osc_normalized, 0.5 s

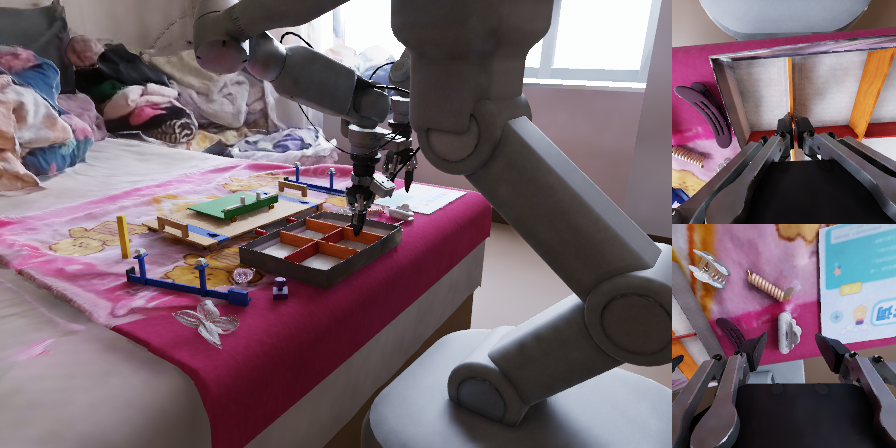R 278 -232 71, 0 0 -100, -12 -99 0, 69. L 241 4 33, 10 1 -99, -8 100 0, 4. Camera -461 948 466, 59 -73 -33, -78 -63 0

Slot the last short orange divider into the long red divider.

[0.000, 0.000, 0.000, 0.000, 0.000, 0.000, -0.39, 0.000, -0.001, -0.020, -0.001, -0.001, 0.003, 0.66]
